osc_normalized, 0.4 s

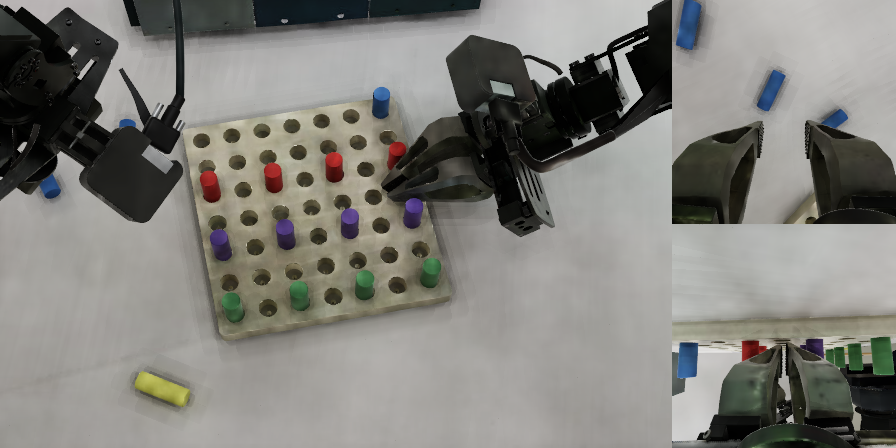R 342 -46 28, -16 82 -55, -98 -17 2, 2. L 354 225 70, 23 13 -96, 82 -55 12, 30. Camera -1 5 702, 42 0 -91, 0 -100 0

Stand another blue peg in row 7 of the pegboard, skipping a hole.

[0.000, 0.000, 0.000, 0.000, 0.000, 0.000, 0.95, -0.031, 0.108, -0.011, 0.092, -0.043, -0.084, 0.10]
